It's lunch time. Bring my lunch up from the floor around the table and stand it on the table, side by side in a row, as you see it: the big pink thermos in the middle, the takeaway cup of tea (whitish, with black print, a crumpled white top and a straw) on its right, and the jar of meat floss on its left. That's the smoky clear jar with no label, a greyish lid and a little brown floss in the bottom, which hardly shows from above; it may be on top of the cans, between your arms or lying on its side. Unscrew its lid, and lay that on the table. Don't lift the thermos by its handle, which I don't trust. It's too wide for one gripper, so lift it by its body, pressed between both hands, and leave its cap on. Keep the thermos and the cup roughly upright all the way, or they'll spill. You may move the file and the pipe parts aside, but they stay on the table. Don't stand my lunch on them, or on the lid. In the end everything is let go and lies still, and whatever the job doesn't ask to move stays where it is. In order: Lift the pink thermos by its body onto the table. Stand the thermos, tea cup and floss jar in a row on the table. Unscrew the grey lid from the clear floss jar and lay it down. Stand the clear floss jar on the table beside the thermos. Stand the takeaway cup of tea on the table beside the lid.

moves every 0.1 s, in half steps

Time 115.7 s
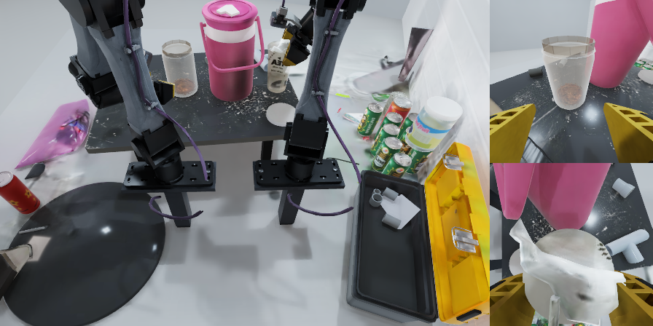C550 R532608446444582502504500600072 L445618430557529577581496441093

R504514514
R509514513
R509514513
R509514513
R509514513
R509514513
R509514513
R507512511
R507508506
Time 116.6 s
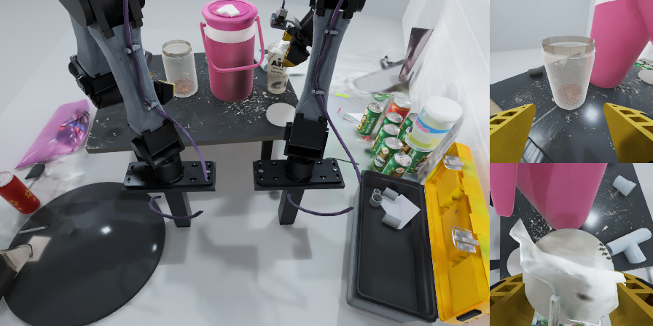C550 R532610447443582501504501600072 L445618430557529577581496441093

R505502506
R505502504
R505502504
R505502504
R505502504
R505502504
R503502503
hold
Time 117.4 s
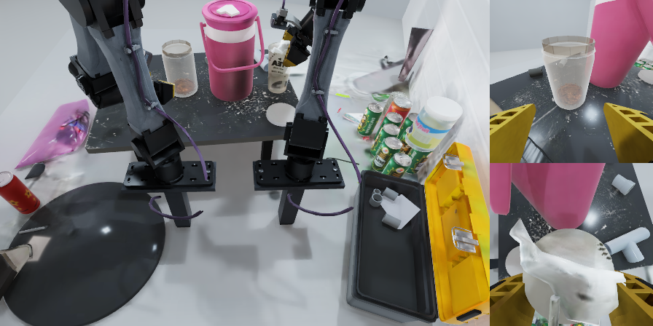C550 R532610448444583502504500600072 L445618430557529577581496441093

hold
hold
hold
R502502501498502499521
R500502500498502499521
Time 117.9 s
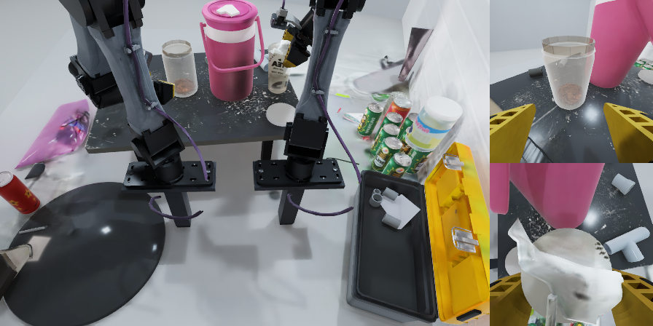C550 R532610448444583502504500600086 L445618430557529577581496441093

R500502500500502500513
hold
hold
hold
